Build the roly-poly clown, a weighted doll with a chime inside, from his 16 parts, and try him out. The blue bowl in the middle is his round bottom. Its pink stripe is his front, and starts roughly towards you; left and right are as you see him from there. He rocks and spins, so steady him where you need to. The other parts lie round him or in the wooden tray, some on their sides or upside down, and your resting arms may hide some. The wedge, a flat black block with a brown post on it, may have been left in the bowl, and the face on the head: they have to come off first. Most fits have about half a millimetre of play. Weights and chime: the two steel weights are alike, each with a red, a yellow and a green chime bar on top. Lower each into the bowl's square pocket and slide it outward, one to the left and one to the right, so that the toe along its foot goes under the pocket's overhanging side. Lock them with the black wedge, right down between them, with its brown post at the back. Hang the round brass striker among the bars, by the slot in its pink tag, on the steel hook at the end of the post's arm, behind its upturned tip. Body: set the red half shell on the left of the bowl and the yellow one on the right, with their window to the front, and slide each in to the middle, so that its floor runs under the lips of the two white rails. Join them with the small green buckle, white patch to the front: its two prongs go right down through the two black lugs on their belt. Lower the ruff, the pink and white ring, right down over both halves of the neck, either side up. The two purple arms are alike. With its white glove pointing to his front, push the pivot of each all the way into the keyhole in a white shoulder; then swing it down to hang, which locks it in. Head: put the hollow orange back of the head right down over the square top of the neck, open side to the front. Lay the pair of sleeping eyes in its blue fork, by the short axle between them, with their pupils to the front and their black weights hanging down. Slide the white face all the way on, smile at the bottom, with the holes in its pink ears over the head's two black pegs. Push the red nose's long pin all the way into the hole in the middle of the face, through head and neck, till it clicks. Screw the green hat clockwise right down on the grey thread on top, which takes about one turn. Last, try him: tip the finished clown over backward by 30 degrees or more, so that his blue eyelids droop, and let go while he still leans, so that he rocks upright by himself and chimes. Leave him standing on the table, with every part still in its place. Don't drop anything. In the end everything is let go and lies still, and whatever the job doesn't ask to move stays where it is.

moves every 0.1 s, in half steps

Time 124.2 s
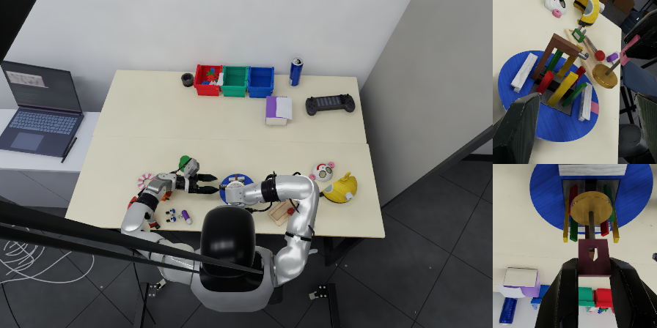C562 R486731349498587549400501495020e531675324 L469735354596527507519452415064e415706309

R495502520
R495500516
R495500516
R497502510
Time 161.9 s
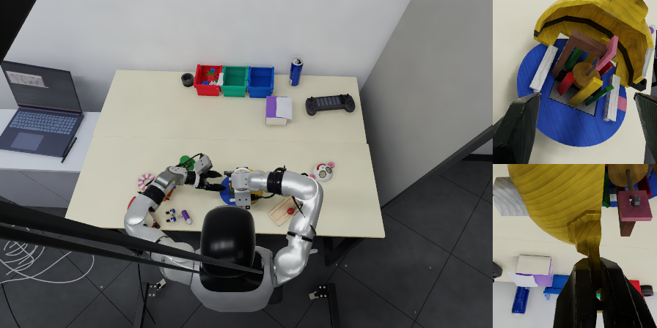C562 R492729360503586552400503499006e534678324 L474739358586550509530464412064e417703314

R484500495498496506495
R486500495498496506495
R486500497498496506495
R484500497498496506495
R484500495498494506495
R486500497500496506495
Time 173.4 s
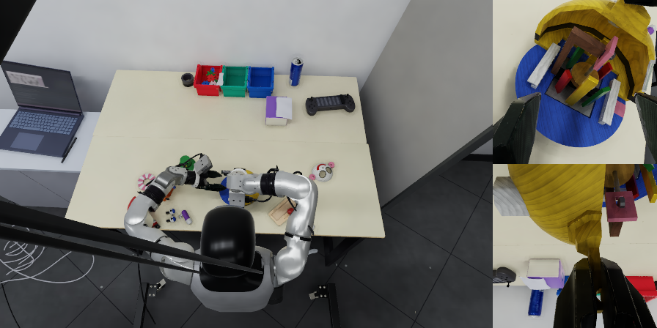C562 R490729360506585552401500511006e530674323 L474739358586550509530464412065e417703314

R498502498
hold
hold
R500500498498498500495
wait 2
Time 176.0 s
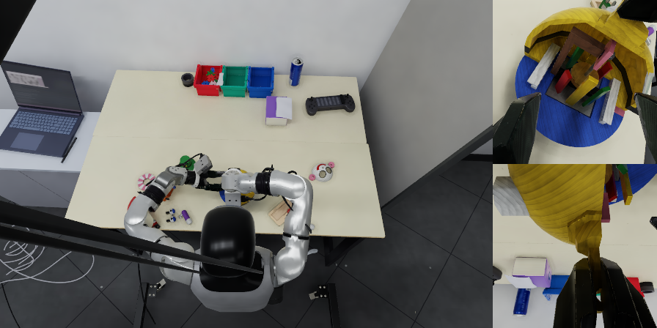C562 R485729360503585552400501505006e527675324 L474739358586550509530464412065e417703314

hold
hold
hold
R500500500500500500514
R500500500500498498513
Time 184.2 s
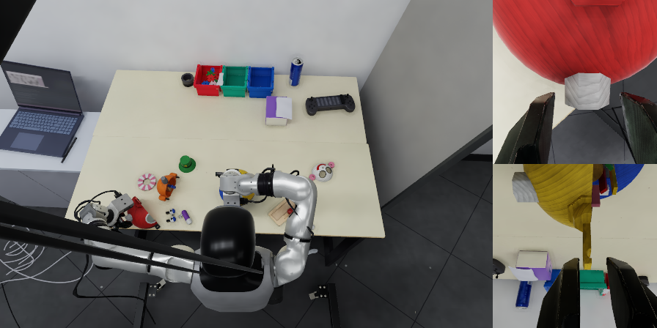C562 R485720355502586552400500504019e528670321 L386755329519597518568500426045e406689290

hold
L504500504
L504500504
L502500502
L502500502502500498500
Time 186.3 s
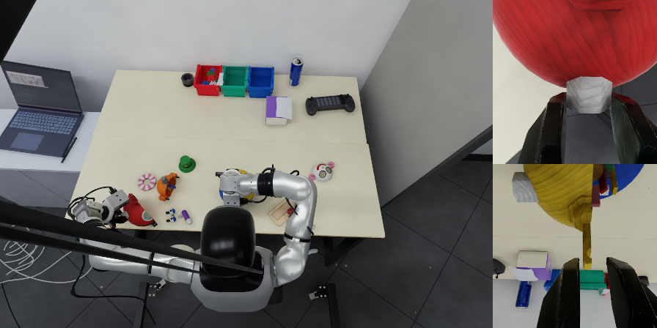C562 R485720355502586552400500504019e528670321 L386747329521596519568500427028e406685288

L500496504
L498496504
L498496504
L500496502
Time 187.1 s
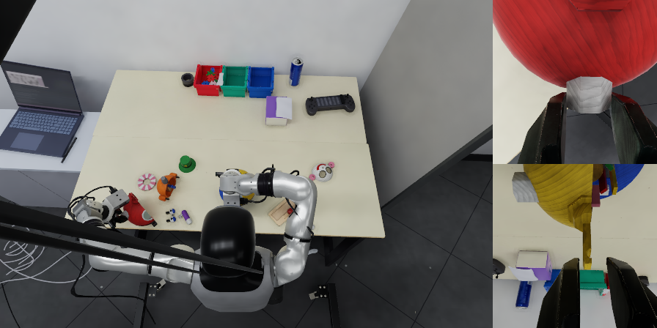C562 R485720355502586552400500504019e529670321 L386746329520596519568500427028e406685287

R508498500496508504540 L518476497500504498490
R518494499491516511540 L536454492498506494490
R518494499489516511531 L540454490498506494490
R512498499487516513512 L552460497496510492490
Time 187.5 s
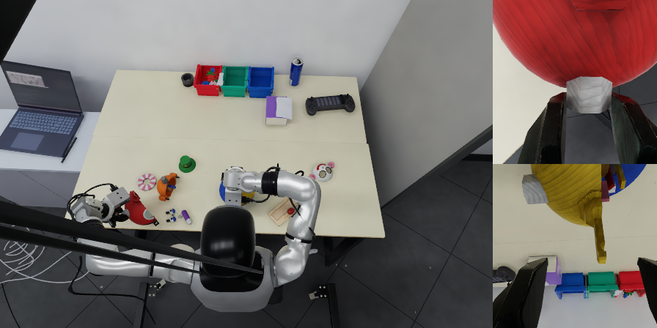C562 R488719355502588548401496512062e531669321 L391739328523596519566499425028e407680284

R508500500485518513500 L560458503493514490490
R508498502483520515500 L567452508493518490490
R504498500489514511500 L544468504496512494490
R502498502489514511500e502494496 L547474513496514496490
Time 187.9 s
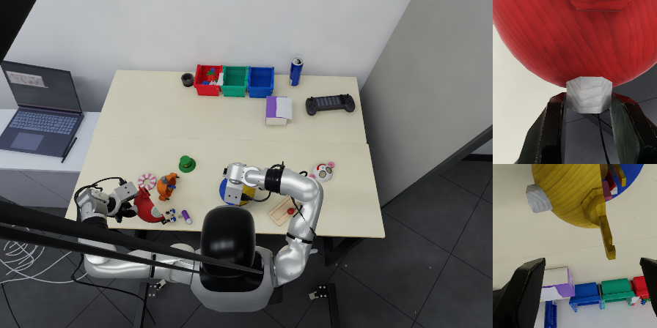C562 R489719356501591541403491523064e532670321 L401732329529595514559494419028e408678283

R502498502487516513500e502494496 L559476521496518496490
R506498504483520515500 L572472532496524496490
R504502502487514511500 L549482519496516496490
R502502502489514511500 L549486523496518498490
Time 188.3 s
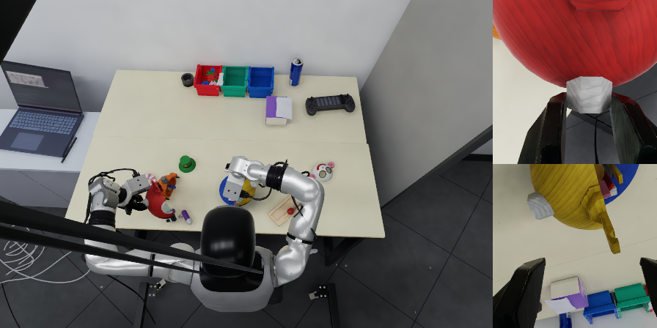C562 R490718357499594535407486533064e533670321 L410728334532594508550490414028e408680286

R502500502487516513500 L558488531498522500490
R502498502485520515500 L572486540498528500490
R500498502489514511500 L545488526498518502490
R500498502489514511500 L545494526500518504490
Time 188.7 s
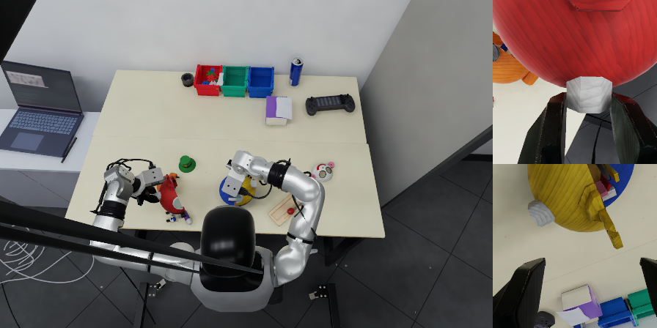C562 R491718357496596529411483543064e534671321 L420726339533594502537489408028e407684293

R500498502487516513500 L556498531502522506490
R500498502485518517500 L574500538502528506490
R500498502489514513500e500494498 L547500525502518506490
R498496500489514513500e498494496 L545512522500516506490
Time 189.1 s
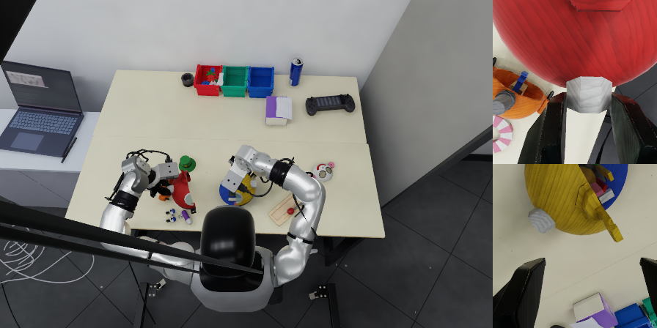C562 R491718358491597523418480553064e534671321 L430726345531595500525491404028e410687301

R500500502487516513500 L555520525502518506490
R500500502483518515500 L574520534506524508490
R500500502489514511500 L547512523504516506490e522492535
R500498500489514511500 L547518523504514506490e524490533
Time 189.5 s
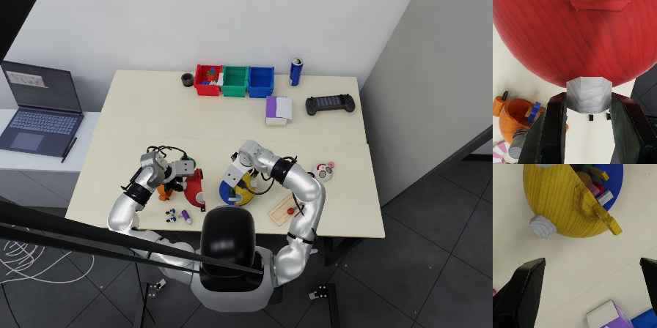C562 R492718359487598517424479562064e534672321 L440728350527596499515495401028e413688309

R498498500487516513500 L557530523504514504490
R500498502483520515500 L571542524504516506490
R498498500489514513500 L549522519504512504490
R496498500489516513500 L545520522506510506490
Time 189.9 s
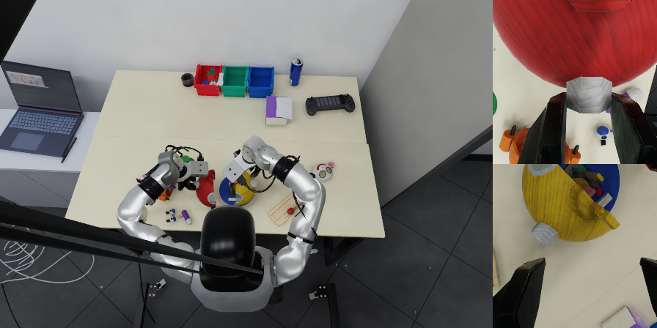C562 R493718359482598511432479571064e535673322 L449734353525597498507496400028e418690315

R496498500487516515500 L545522526508510506490
R496498502485518515500 L553524523508512506490
R496498498489512511500e498496498 L533512518508506504490e523494519
R496498500487518515500e500496498 L517502511506504502490e513486509
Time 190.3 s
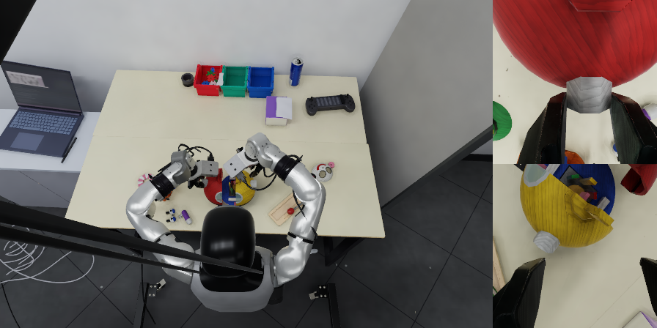C562 R493717360476597507442480579064e535674322 L456738357521598501503500400028e422691319

R500502500481524519500 L510498501
R500502504477530523500 L510500499
R502502504475532523500 L510496501
R498500502475532523500 L510494501
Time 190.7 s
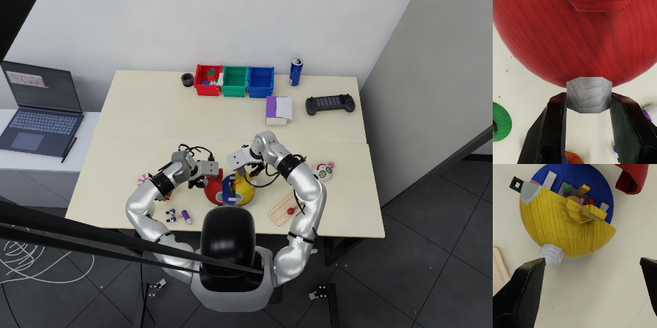C562 R493718361465594500459485590064e536675322 L456738357522598501503500400028e423690319

R498498500475532525500 L508496500
R498500500477532525500 L506498500
R498500500477530525500 L504498500
R496502500477530525500
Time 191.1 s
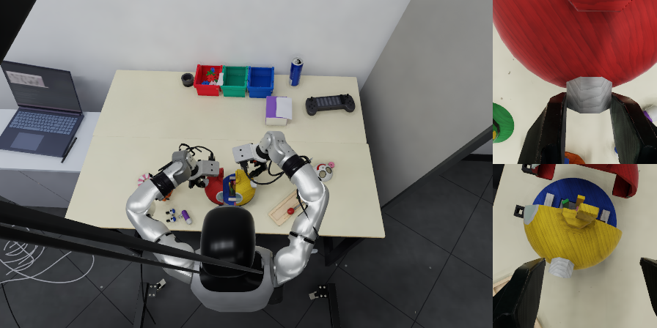C562 R494719361453588495479494598064e538678322 L456738357522598501502501400028e423690319

R494504500477530525500
R496504498477532525500
R496506498477532525500
R494506494477530523500
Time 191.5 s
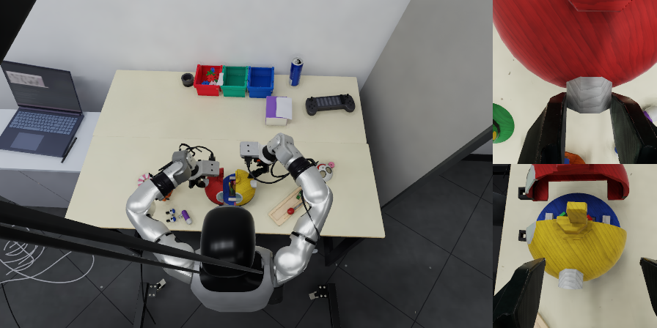C562 R495721361440580495500506600064e541681322 L456738357522598501502501400028e423689319

R492508492477528523500 Le502488500
R492504494483518517500 Le502488500
R492504494485516517500 L498504498
R492504494487518517500 L496504500
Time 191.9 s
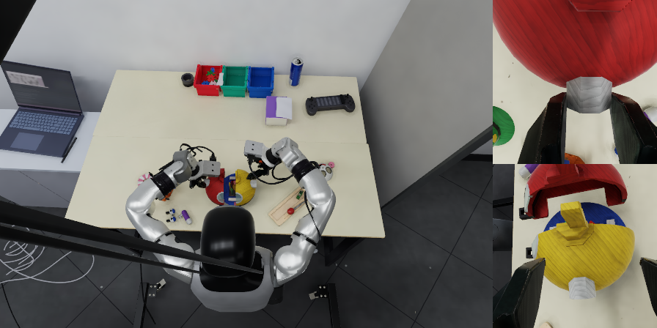C562 R495724361432574496513517598064e544683321 L457738357522598501501500400028e423688320

R494502494491512515500
R492496494494504508500
R490494497
R492494496
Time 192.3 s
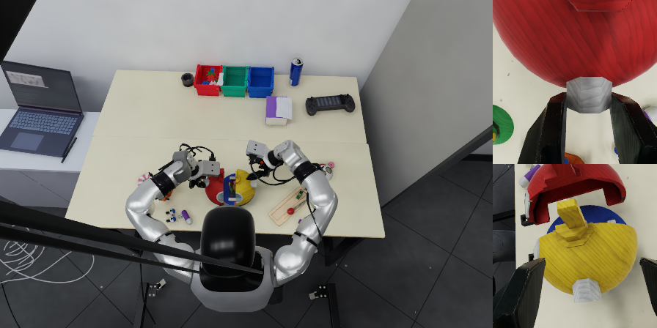C562 R495724361430571497517520597064e545684321 L457738357522598501502500400028e423688319

R492494496
R492494496
R494496498
R496498498
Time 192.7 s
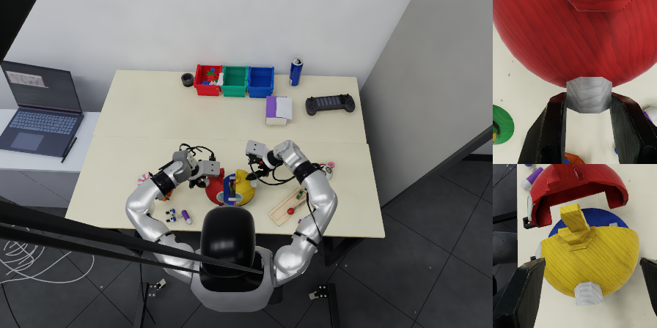C562 R494724360429570497516521597064e545684321 L457738357522598501502500400028e423688319

hold
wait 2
L502504498500498498490
L506508498500496496490
L508512496500496496490
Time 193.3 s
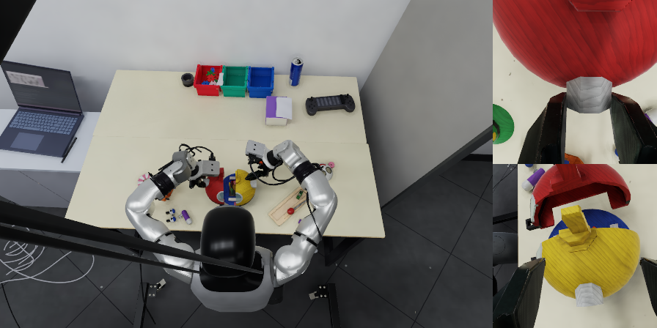C562 R494724360429570496516521597064e545684321 L457739357523597502504501400028e423689319

L512512495500496494490
L512512495500498494490
L512512495500498494490
L510510495
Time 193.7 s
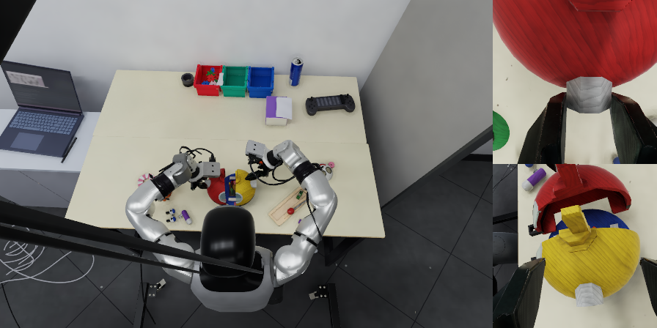C562 R494724360429570496516521597064e545684321 L458740357525597503506501400028e422690319

L510510495
L508508498
L506506498
L504502498
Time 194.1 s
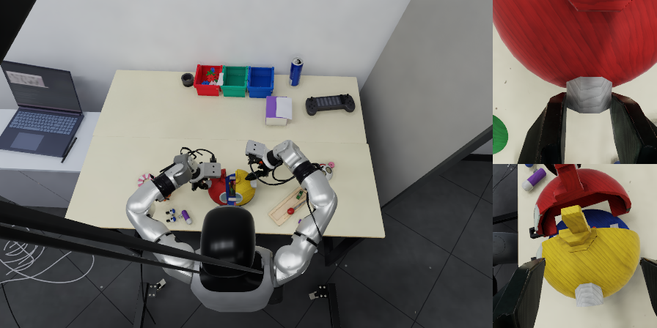C562 R494724360429570496516521597064e545684321 L459741357526597503506501400028e423690319

L504502496
L504502496
L504502496
L504502498
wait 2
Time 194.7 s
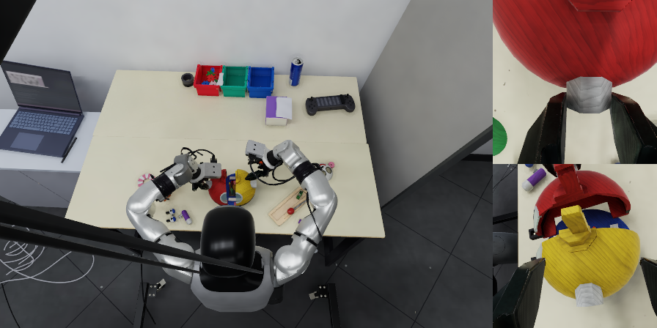C562 R494724360429570496516521597064e545684321 L459742356526596502506501400028e423691319

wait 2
L502502498
L504504498
L504504500
hold
L502502500
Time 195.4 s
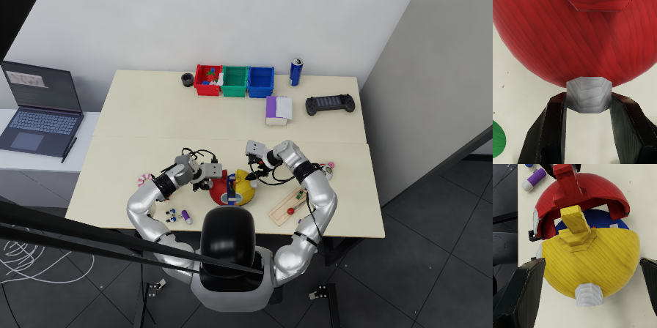C562 R494724360429570496516521597064e545684321 L460742356526596502505501400028e423691320

L506502500
L506502500
L508502502
L506502504
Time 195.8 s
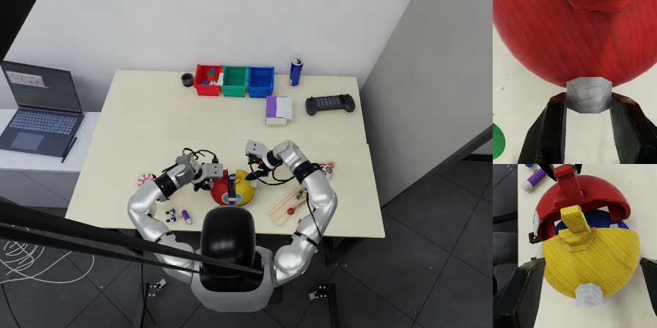C562 R494724360429570496516521597064e545684321 L461742356526596502506501400028e423691320

L506502506
L504500506
L502500506
L500500506500504502490
